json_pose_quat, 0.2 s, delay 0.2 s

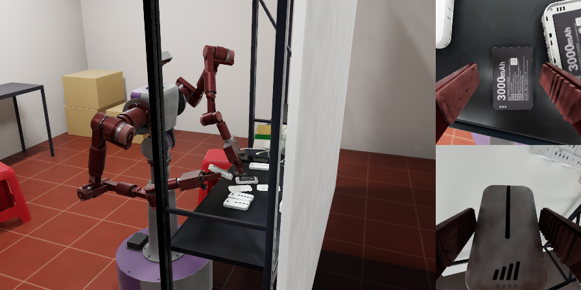R 444 -303 152, 92 32 24, -27 94 -22, 63. L 442 44 33, 40 8 -91, 21 -98 0, 61. Camera 938 -1681 816, -32 88 -34, 94 34 0
{"right": {"position": [0.444, -0.303, 0.152], "rotation": [0.785, -0.172, 0.594, 0.042], "gripper": 0.063}, "left": {"position": [0.442, 0.044, 0.033], "rotation": [0.022, -0.973, -0.103, -0.206], "gripper": 0.061}}

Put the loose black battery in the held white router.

{"right": {"position": [0.444, -0.303, 0.151], "gripper": 0.021}, "left": {"position": [0.443, 0.041, 0.018], "rotation": [0.021, -0.973, -0.103, -0.205]}}
